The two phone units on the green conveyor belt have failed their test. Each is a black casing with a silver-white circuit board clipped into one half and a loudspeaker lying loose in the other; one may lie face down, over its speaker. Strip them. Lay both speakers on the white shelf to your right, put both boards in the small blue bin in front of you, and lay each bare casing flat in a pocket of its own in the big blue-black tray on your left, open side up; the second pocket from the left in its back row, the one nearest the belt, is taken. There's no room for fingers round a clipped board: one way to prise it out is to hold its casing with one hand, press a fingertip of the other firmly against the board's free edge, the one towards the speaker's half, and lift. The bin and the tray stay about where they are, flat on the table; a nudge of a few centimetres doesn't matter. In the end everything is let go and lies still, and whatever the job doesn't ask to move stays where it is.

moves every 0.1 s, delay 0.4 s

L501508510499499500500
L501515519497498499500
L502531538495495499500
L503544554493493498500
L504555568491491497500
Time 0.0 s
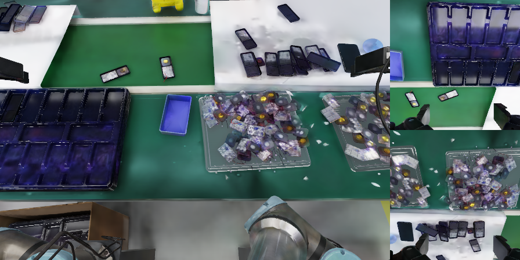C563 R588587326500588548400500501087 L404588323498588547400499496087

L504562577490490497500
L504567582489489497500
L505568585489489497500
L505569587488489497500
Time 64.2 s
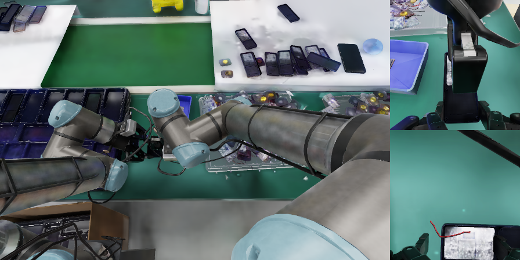C563 R481688323500600500400500497088 L460684323558582501501500400051

R504501500
R504501500 L498501500
R504501500 L498501500
R504501500 L498501500
R503501500 L498501500
R503502500 L498501500
R502500500 L498501500
R502498500 L498501500
R502497500 L498501500
R502495500 L498501500
R502495500 L498501500
R502495500 L498501500
R502497500 L498501500
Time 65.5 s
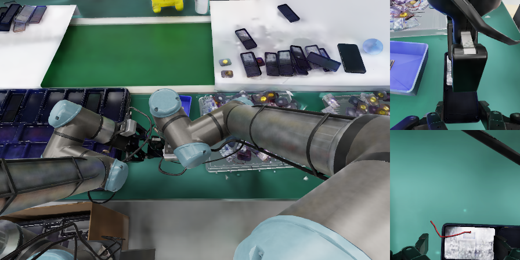C563 R481688323499600500400499497088 L461684323558581501500500400051

R502498500 L498501500
R496496500 L498501500
R490495500 L498501500
R487494500 L498501500
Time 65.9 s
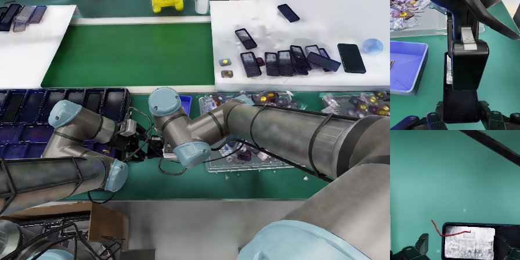C563 R481687323500600500400500497088 L461684323558581501500500400051

R486494500
R489496500500500500484
R493498500499500500484
R496501500499500500484
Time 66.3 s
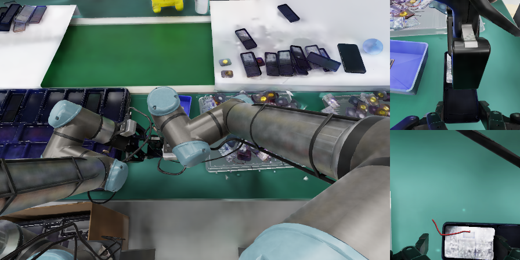C563 R480686323500600500400500497087 L460684323558582501501500400051

R497503500
R498504499500500500493
R498505499
R499504499
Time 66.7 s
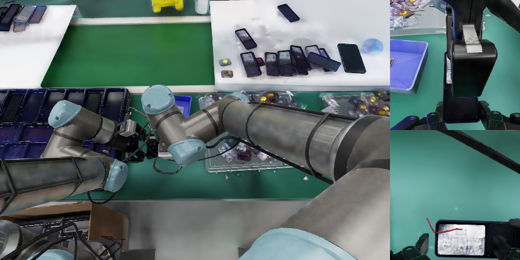C563 R478685323500600500400500497079 L460684323558582501501500400051

R499504499
R500503499
R500503499
R500502499
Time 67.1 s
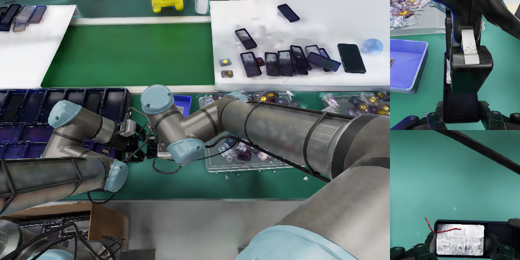C563 R477685323500600500400500497072 L460684323558582501501500400051

R500502499
R500502499
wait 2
R501500499500500500485
R501500500500500500485
R502499500500500500485
hold
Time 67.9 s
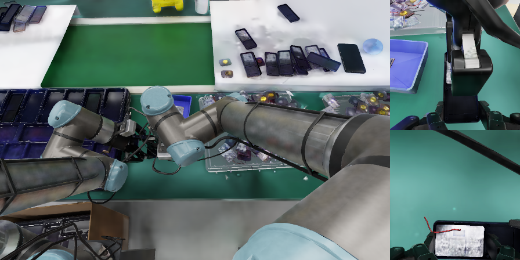C563 R477686323500600500400500497072 L460684323558582501501500400051

R501499501500500500493
R501499501500500500493
R501498501500500500493
hold
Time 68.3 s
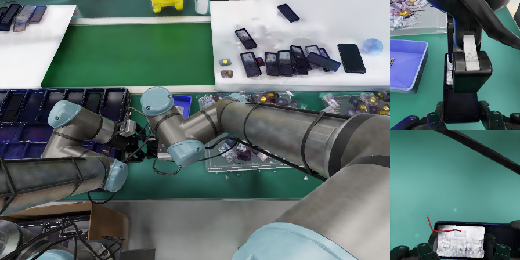C563 R477686323500600500400500497065 L460684323558582501501500400051

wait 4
R502489501500500500460
R503477501
R506464508500494500490
R506453515500489500490
R506457526500473500490
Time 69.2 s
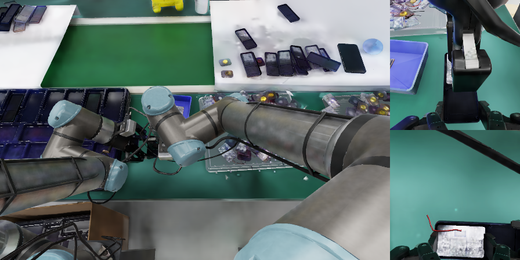C563 R478686323500600500400500497065 L460684323558582501501500400051

R505464536500460500490
R504473545500448500490
R503480551500441500490
R502485555500437500490
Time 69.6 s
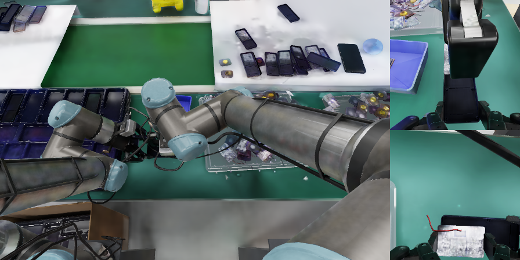C563 R479677325500600500400500491065 L460684323558582501501500400051

R502487557500436500490
R502488558500436500490
R502489558500436500490
R501491553500442500490
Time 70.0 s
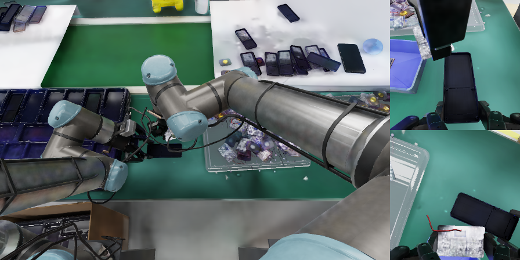C563 R480670336500600500414500450065 L460684323558582501501500400051

R501492548500447500490
R501494538500458500490
R500496529500468500490
R500498519500479500490
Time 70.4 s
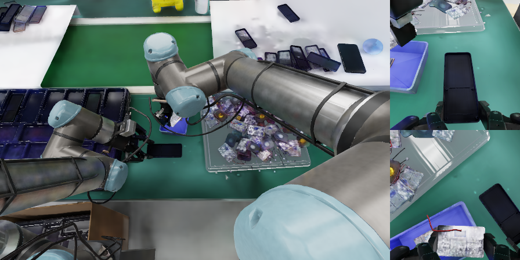C563 R481667350500600500452500412065 L460684323558582501501500400051

R499499511500488500490
R499500506500493500490
R499501503500497500490
R499501502
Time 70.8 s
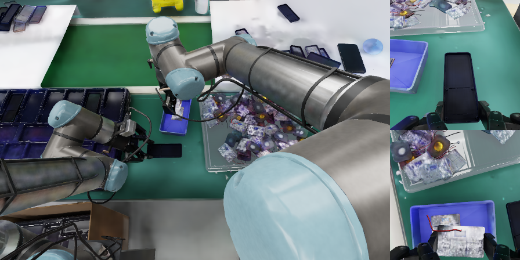C563 R481665359500600500484500401065 L460684323558582501501500400051

hold
hold
hold
hold
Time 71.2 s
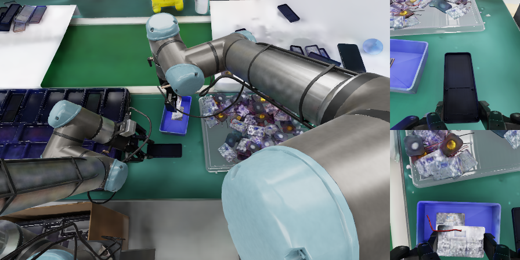C563 R481665360500600500489500401065 L460684323558582501501500400051

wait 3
L498488501
L496476501
L490457502
L485441504
L473444515500483500490
L463451525500467500490
R500509495 L454465536500452500490
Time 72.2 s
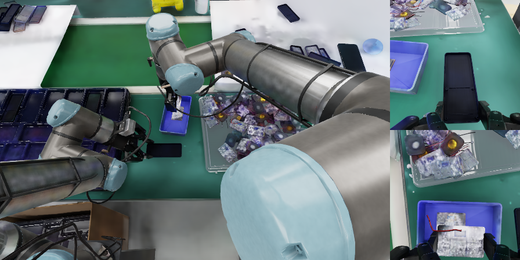C563 R481665360500600500489500401065 L459681323558582500501500400051

R499518491 L448477543500442500490
R499535488 L444485547500437500490
R499548487 L442490550500434499490
R499553490 L441491551501433499490
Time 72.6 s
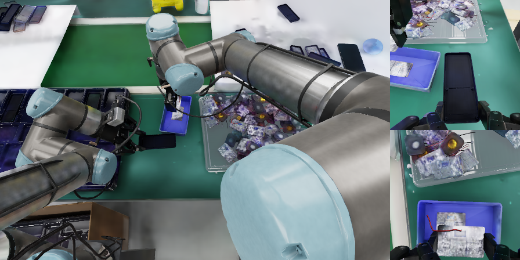C563 R481665360500600500489500401065 L453668327556582510517500401051

R500553493 L440492551501432499490
R500545496 L441492550501433499490
R500538497 L441493550501433499490
R500526498499500500514 L447497544501441499490
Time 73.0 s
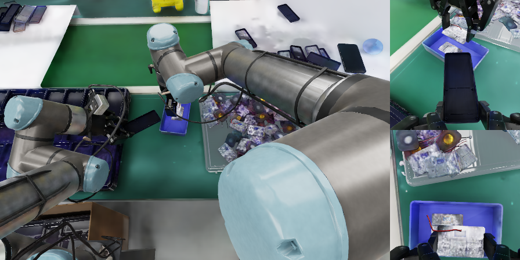C563 R480674358500600501489501401065 L440665339543582536564500423051

R500516499499500500513 L454499539501448500490
R501509499499500500513 L468506527501463500490
R501504499499500500513 L479513518501477500490
R501489499500500500513 L489512510501487500490
